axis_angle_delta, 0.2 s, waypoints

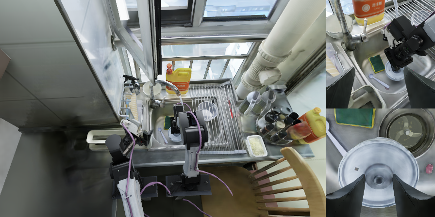R 323 -104 -89, 34 3 -94, -3 -100 -5, 40. L 226 68 223, 82 -56 -11, -56 -83 4, 69. Camera -114 -4 982, 50 -2 -87, -4 -100 0

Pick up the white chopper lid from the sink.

right position: -0.9 0.3 3.7; rotation: 0.91 -0.21 -0.34 8.3; gripper: 2.8
left position: 0.1 -0.4 -0.9; rotation: -0.47 0.45 0.76 6.4; gripper: 7.1
